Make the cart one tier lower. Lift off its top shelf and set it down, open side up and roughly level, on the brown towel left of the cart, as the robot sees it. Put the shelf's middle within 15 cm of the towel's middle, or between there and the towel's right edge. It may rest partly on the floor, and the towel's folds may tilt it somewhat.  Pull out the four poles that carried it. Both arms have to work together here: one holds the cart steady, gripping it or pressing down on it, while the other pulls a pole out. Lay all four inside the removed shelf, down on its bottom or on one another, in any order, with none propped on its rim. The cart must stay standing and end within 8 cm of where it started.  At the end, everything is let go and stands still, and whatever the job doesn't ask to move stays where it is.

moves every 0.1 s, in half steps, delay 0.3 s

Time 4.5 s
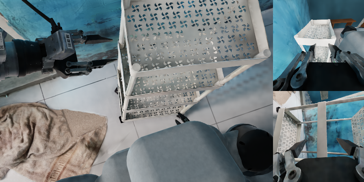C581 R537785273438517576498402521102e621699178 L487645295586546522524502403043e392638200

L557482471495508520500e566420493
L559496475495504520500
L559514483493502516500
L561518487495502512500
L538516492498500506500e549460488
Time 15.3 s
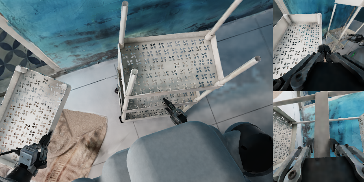C581 R525786288438517577498402521045e620713183 L429738256532553579593498464002e443648134

L497572480496496502498
L499568480496496502498
L499568482498494500498
L499570480498494500498e461520510
L501570480496496502498e459518514
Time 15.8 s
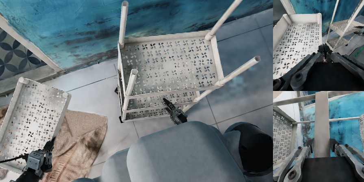C581 R525786288438517577498402521045e620713183 L427755251527556579595499468002e435651135

L503570478496496502498
L505572480496494502498
L505570480496494500498
L507568482498496500498
L505572482498496502498e461538514
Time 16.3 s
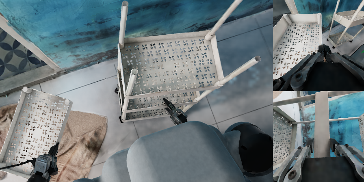C581 R525786288438517577498402521045e620713183 L426774246521559578596502473002e427658137

L505570482498496502498e463538514
L509570480498496500498
L509572480498494500498
L509570482498496502498
L509570484498496502498
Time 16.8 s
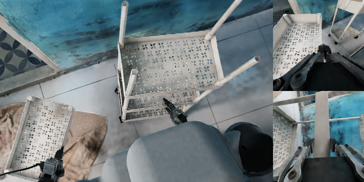C581 R525786288438517577498402521045e620713183 L426791242517560578597503477002e420668139

L509572484498494500498
L511570484
L513570487498496500498
L511572488500494502498
L511572486500494500498
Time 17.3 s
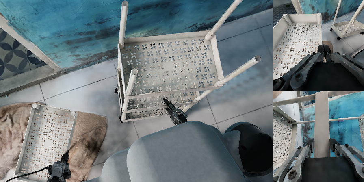C581 R525786288438517577498402521045e620713183 L428809237512561578598504481002e418682139

L511572488500494500498
L508572492e553576484
L508570492500496500498e565576483
L502572494
L502572498
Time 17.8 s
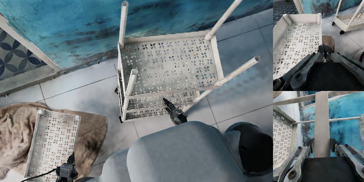C581 R525786288438517577498402521045e620713183 L430826235509561578599504485002e424698138

L502550500e550556498
L502542500e558550497
L494540500
L492538504
L500524502e536530504
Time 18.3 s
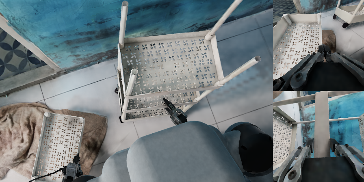C581 R525786288438517577498402521045e620713183 L432841234508562578599504486002e436713137

L504520500e544528500
L496520500
L492518502
L500516502
L504516500e528520503
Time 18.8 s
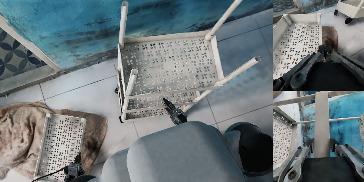C581 R525786288438517577498402521045e620713183 L431848234508562578599504487002e444721138

L506516500e532522503
L496514502
L496508502
L500504500498500500532
L502504498498500500532
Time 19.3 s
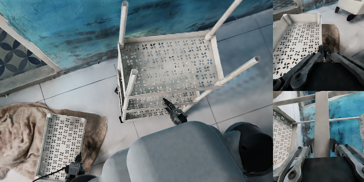C581 R525786288438517577498402521045e620713183 L431852234507561579599505487002e448726140

L502502498500500500526e510504500
L502500498500500500509
hold
hold
hold
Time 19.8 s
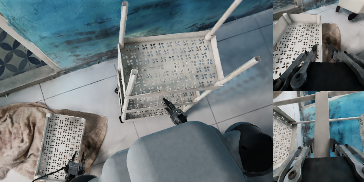C581 R525786288438517577498402521045e620713183 L430852234507562578599505487032e449727140

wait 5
L500474494
L499448488
L498414492502504498500
L500392500504506496500
L503382520506514492500
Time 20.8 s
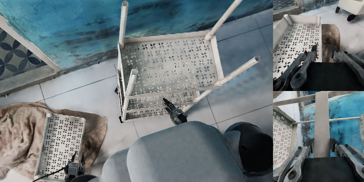C581 R525786288438517577498402521045e620713183 L430848233507562578599504487033e448722138

L510384533511520486500
L510384545513524485500e450448498
L512390543513524485500e452454504
L512390547513526487500
L516390547513528485500
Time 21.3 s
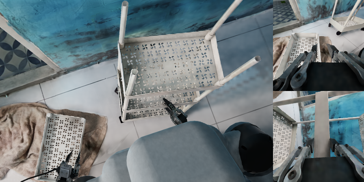C581 R525786288438517577498402521045e620713183 L432820237523555580597495475033e439706133

L520390547515528485505
L520394545515528485505
L524396545515530485500
L526396545515530485500
L530396543515528485500
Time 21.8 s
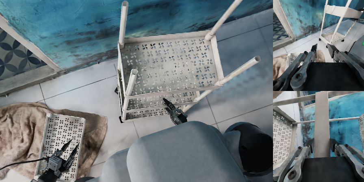C581 R525786288438517577498402521045e620713183 L436795247547542578588486455035e427697136

L532396544515528485500
L538396542515528487500
L538396542515528487500
L542394540515528487500
L544396538517526489500e448482548
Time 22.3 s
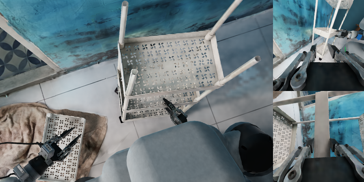C581 R525786288438517577498402521045e620713183 L444769257570524567571481432037e414693144

L546396534517524489500e450476548
L549398528513524489500
L549396526513522489500
L549392526514520491500
L547392524512518491500e468482539
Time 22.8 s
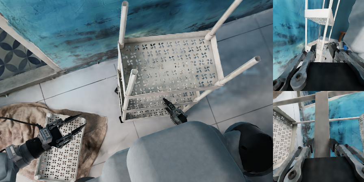C581 R525786288438517577498402521045e620713183 L455740267587506550550483415037e402689155

L545390524512518491500e468476541
L543394520510516490500
L541392520510514490500
L539390520510514490500
L539388522510514490500e472482547
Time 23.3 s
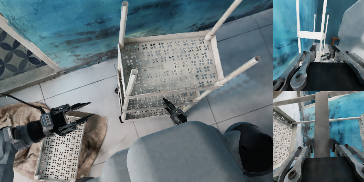C581 R525786288438517577498402521045e620713183 L466713273593493536535488407037e394686164

L539390524510512490500e472478551
L541394522510512490500
L543398522508510490500
L547400524508510492500
L547426516506508494500
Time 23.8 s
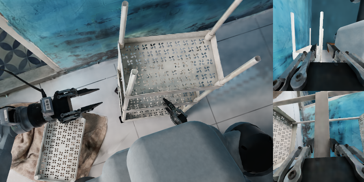C581 R525786288438517577498402521045e620713183 L475685279595481525524492403037e388684174

L545452512504506498500
L526476505
L510490500
hold
hold
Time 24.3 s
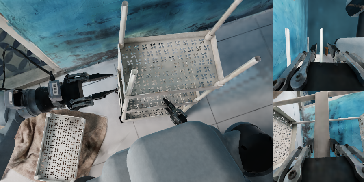C581 R525786288438517577498402521045e620713183 L485670283595476519518495402037e384680185

L516492505
L534488510
L548486506502500500492
L550486506502498500492
L546486504502500498491
L540486504500502498495
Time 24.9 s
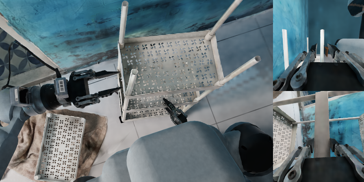C581 R525786288438517577498402521045e620713183 L489668285595476520519495402036e383679188

L522494503500500500470
L508498500500500500472
L500498500502500500482
L500498500502500500485
L500498500500500500485
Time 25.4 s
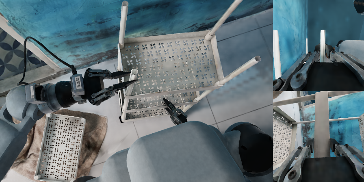C581 R525786288438517577498402521045e620713183 L498666286595475520519495402015e382676195

L500498500500500500485
L502472502
L504446504
L506432502
L508444500
L504468500
L502490500
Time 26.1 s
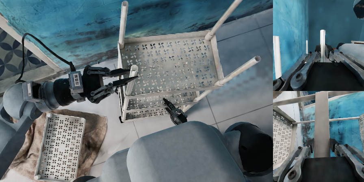C581 R525786288438517577498402521045e620713183 L499658287595475520519494402015e382676195

hold
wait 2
L470504497498498502490
L440506491496496502490
L438502495496494500490
L444518497492490504490
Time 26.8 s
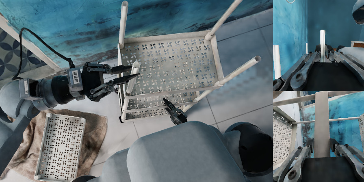C581 R525786288438517577498402521045e620713183 L499654286595476520519495402015e382676194

L442536497488486507490
L442536497488484505490
L452544498486484507490
L460556498482484509490
L466552496484484507490
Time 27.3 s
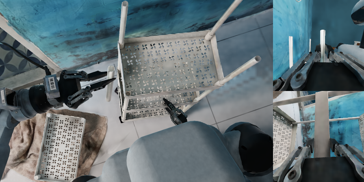C581 R525786288438517577498402521045e620713183 L483660285594482530528487405015e387684178

L470556499484484509490e533506445
L472564499481484511490e532498447
L476562499482486509490
L478562499482486509490
L478568499479484511490
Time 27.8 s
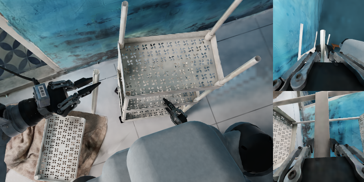C581 R525786288438517577498402521045e620713183 L475673285590494544542477412015e394689165

L480562497482486509490
L482564495484486509490
L480570497481486511490e523474469
L482568495481488511490e519466475
L482570495481488513490
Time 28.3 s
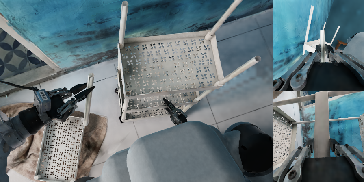C581 R525786288438517577498402521045e620713183 L469689285583510555555469423015e401690155

L482572493481488513490
L484568493481490511490
L484568493481490511490e508462490
L482572493481490511490e506454492
L482570491483490511490
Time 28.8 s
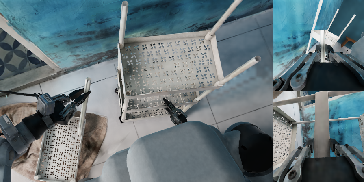C581 R525786288438517577498402521045e620713183 L463708285573530561568464436015e406684149

L482568489483490511490
L483572487483492511490
L482570489483492511490e494462508
L482570489483492511490e489456514
L485572485483494511490
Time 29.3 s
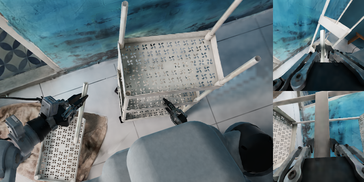C581 R525786288438517577498402521045e620713183 L458725284563546562578464448015e407677148

L485568485483496511490
L483568485483496511490
L481570487485494511490e483472523
L481570485486494509490e481468525
L481570481485496511490
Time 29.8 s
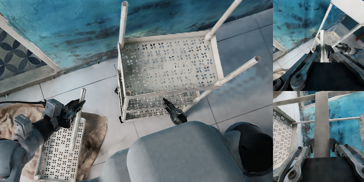C581 R525786288438517577498402521045e620713183 L452742282553561559584467457015e404671152

L477570483485496511490
L479568483486496509490
L479568481485496511490
L477570479485496511490e478486533
L479568479488496509490e476484535
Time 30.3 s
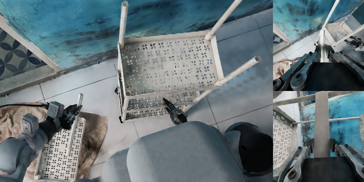C581 R525786288438517577498402521045e620713183 L447757279545571554589471464015e400668157

L477568479487498511490
L475568477487498511490
L477566477488498509490
L475568475490498510490
L475570475489498512490
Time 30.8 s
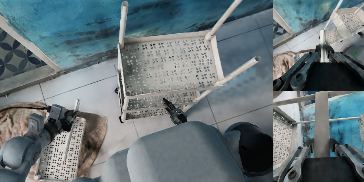C581 R525786288438517577498402521045e620713183 L441773276535581548593478470015e395667164

L477568475489496512490
L477566473490498510490e480506535
L475568471490498510490e482508535
L473566473491498512490
L477564473492498510490
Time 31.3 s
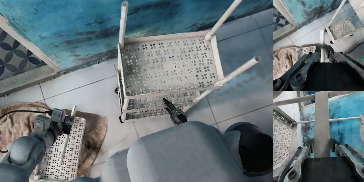C581 R525786288438517577498402521045e620713183 L434790271525587542595485474015e390670171

L477568469492498510490
L477566469494496510490
L480566467494496510490
L480570467496496510490
L481568469496496510490
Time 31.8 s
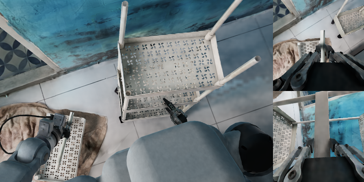C581 R525786288438517577498402521045e620713183 L427807265515592537597494477015e386675180

L486570465496494510490
L488570467498494510490
L490570465498494510490
L493572470498494508490
L499576474500494506490
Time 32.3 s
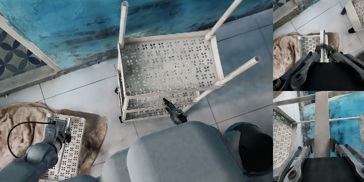C581 R525786288438517577498402521045e620713183 L423823260504593536598503482015e383683188

L499572476500494506490
L499570480e505556518
L499564486e507550512
L496554492
L496536494
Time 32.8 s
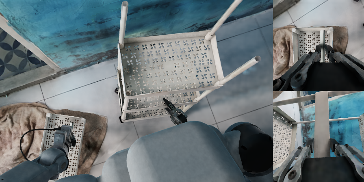C581 R525786288438517577498402521045e620713183 L422840256497593536599508486015e383695196

L498530494
L500528494
L502528492
L500522492
L500520492
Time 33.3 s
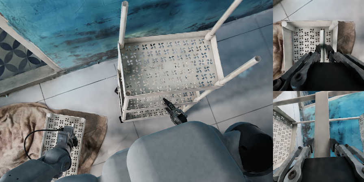C581 R525786288438517577498402521045e620713183 L421849256497593536599509486015e384703199

L502518492
L502518492
L502518492
L502514492
L502508492500500500514
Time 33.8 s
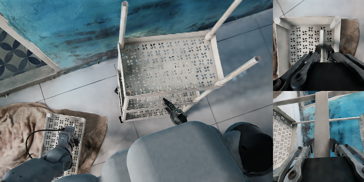C581 R525786288438517577498402521045e620713183 L421854256497593536599509486015e385706200

L502504492500500500513
L502502492498500500511
L502502492
L502502494
L502500496
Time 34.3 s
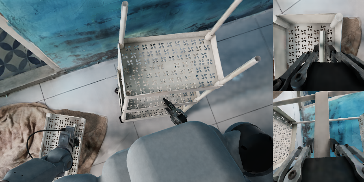C581 R525786288438517577498402521045e620713183 L421855256497593536599509487026e385707201

L502500496
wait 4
L500474498
L500448500
L501416512504500496500
L509394522506500494500
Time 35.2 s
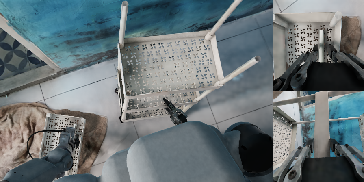C581 R525786288438517577498402521045e620713183 L422854254497594535599508486026e385704199

L518388539513502489500
L536390554517506483500
L535396560521506483500
L537398562523508485500
L539400560523508485511
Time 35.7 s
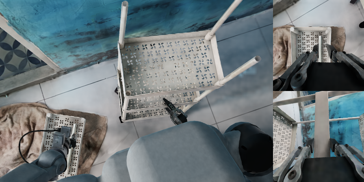C581 R525786288438517577498402521045e620713183 L424834257503592539599503486026e383691192

L539398562523508485511
L541398560523508485508
L541398560525508485500
L541400558525508487500
L539400556525508487500
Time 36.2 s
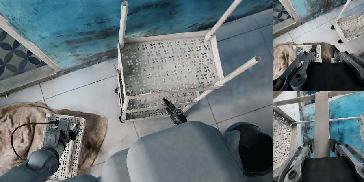C581 R525786288438517577498402521045e620713183 L435807271520581555597491478036e385677183

L543398556525510487500e506468492
L540398554525510489500e506470496
L544400550525510489500
L542400548525510489500
L542398548525510489500
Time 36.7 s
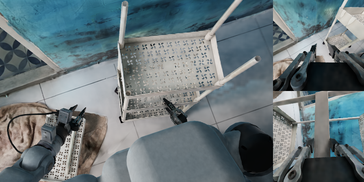C581 R525786288438517577498402521045e620713183 L445782284534565568594485468037e387669178

L538396550525510489500
L538394548525510489500
L536392548527510489500
L538392546527512489500
L536392544527512489500
